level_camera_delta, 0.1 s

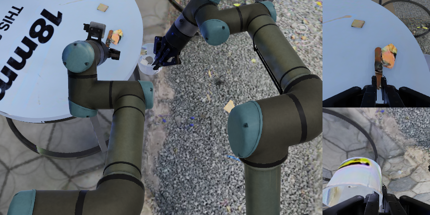R -18 1214 647, -53 76 -38, 54 -4 -84, 7. L -181 1122 655, 9 83 56, 98 4 -21, 10. Camera 1655, 0 93 38, 100 0 0

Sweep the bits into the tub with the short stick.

R500500500500500500493 L502500499500500500490
